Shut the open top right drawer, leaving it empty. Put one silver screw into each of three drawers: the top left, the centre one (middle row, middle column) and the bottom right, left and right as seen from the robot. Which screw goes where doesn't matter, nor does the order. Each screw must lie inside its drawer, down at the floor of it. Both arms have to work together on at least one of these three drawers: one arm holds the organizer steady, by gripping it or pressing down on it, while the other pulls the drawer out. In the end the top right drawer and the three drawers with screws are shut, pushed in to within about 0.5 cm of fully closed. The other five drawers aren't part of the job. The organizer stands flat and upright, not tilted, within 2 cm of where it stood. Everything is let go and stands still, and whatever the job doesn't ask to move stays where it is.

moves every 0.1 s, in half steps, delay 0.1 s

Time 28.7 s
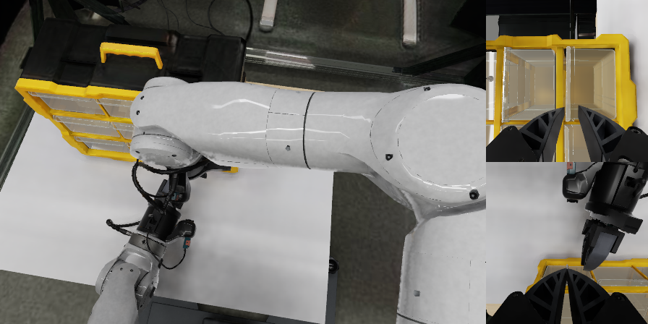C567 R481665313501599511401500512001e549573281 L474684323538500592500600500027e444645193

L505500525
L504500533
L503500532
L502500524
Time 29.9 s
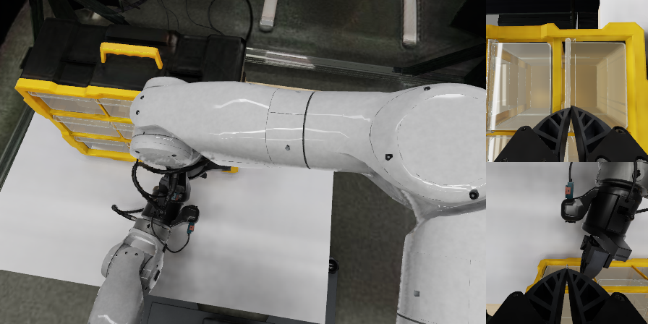C567 R481665313501599511401500512001e549573281 L475684330538499592500600501010e444648198

L496500495
L497502490
L494502471
L490500454
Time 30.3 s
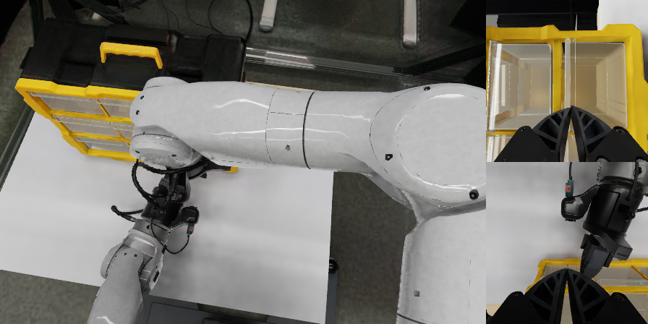C567 R481665313501599511401500512001e549573281 L475684328538500592500600500010e444647196

L489502436
L488502426
L487502425
L488502426
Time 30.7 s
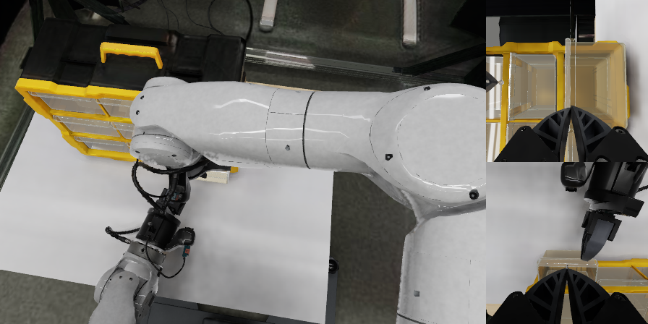C567 R481665313501599511401500512001e549573281 L473684313538500592500600500010e442641187

L491502445
L492502462
L495502481
L496502493
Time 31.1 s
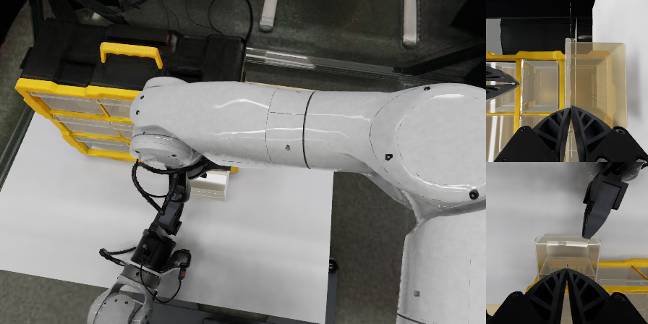C567 R481665313501599511401500512001e549573281 L472684307538500592500600500010e440638182

hold
hold
R501514502
R500526503
R502556506
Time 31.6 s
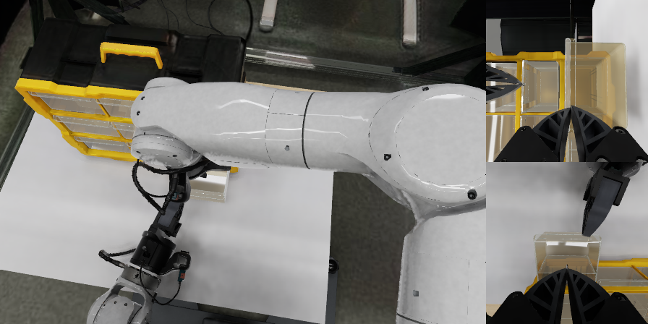C567 R481667314501599511401500512001e549575281 L472684307539500592500600500010e440637181

R502576509
R505588506
R502588506
R504584505
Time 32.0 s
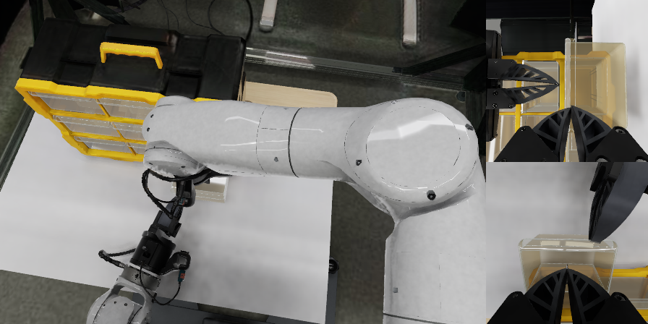C567 R481684316501599511401500512001e546583282 L472684307539500592500600500010e440637181

R504580505
R503564503
R501550502
R500530503
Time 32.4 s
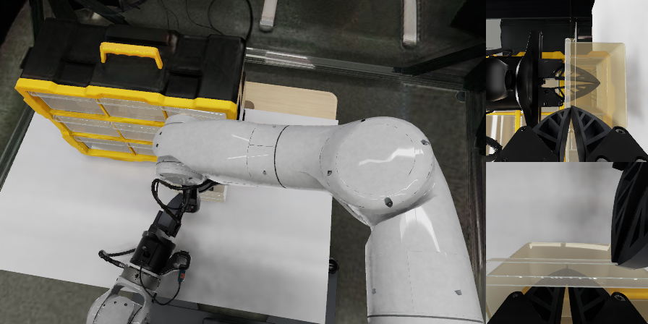C567 R481697317501599511401500512001e542590282 L472684307539500592500600500010e440637181

R500518500
R500506500498500501515
R500504497498500501515
R500502500500500500510
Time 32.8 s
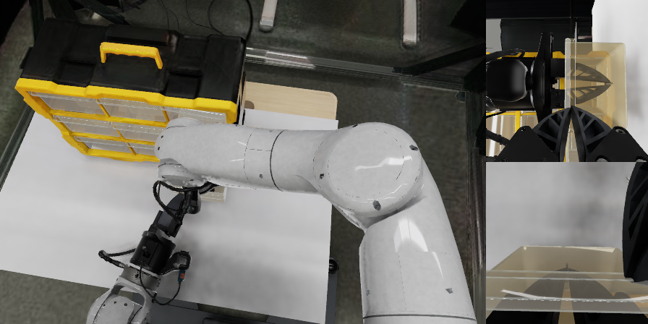C567 R481699317501599510401500512013e541592282 L472684307539500592500600500010e440637181

hold
hold
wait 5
R502484499
R500468497
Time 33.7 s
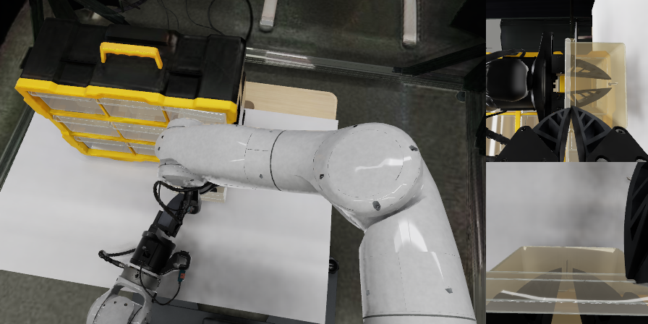C567 R481698317502599510401500512014e542591282 L472684307539500592500600500010e440637181

R498434494
R498410491
R498394494
R499390496503500503500
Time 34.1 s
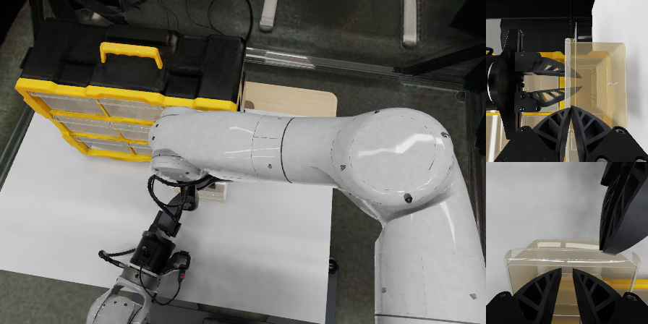C567 R482682315502599510401501512014e547582282 L472684307539500592500600500010e440638182

R503384500506500508500 L501500514
R505380503506498511500 L503500526
R509378505506498511500 L506500555
R509378505507498512500 L509500576
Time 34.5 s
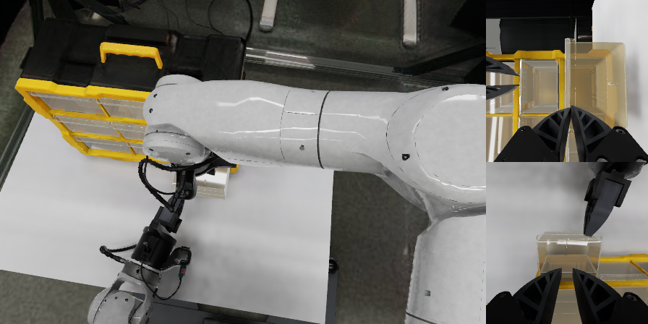C567 R483659315496599514401494512014e555569279 L473684312538500592499600500010e441640185

R509376505509498511500 L511500585
R509376508508498509500 L511500585
R511386522506498508500 L508500566
R514394535505500506500 L506498547
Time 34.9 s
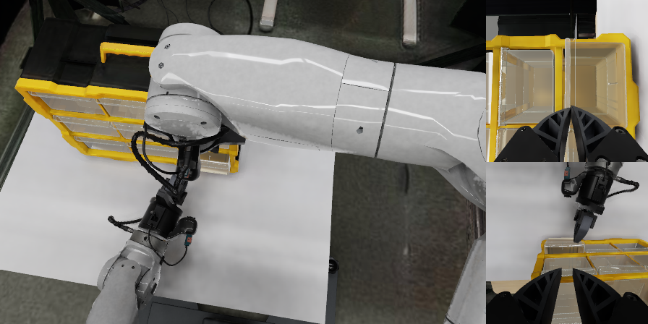C567 R485632318490598518401488510014e562559275 L475684328538500592499600500010e441647195

R517420561 L502500527
R516444582e481474495 L501500514
R515480584e470486504 L501500507500500497519
R514504579 L501500504500500497519
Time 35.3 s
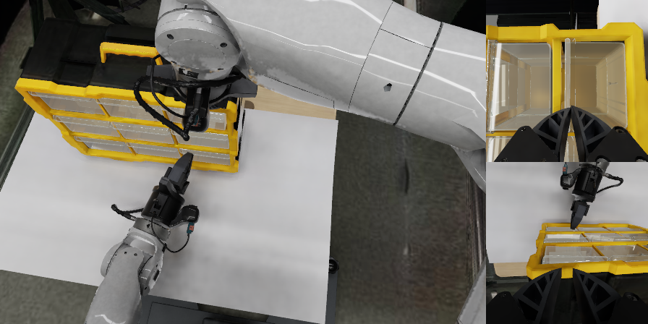C567 R488623331488597519401486510014e562555274 L475684331538500592500600500013e442648199

R510522549 L501498502500500500514
R504526523 L511494501
R499522508 L510492490
R500518503 L508494478
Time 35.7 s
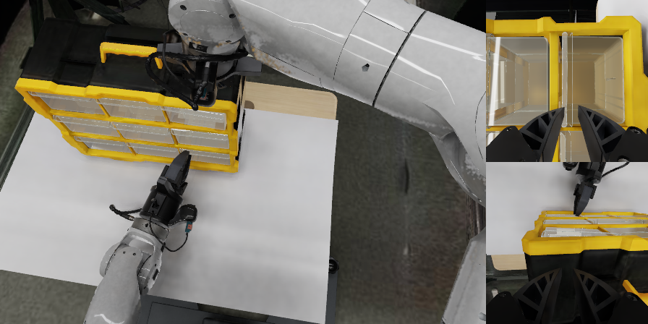C567 R490628338488597519402486510014e558557275 L474685331537501593500600500027e441648198

R500514500 L492488465503500497500
R499510498e496492498 L480482457506498498500
R499506498e496490498 L450458471515494496500
R500506497 L427438490523490494500
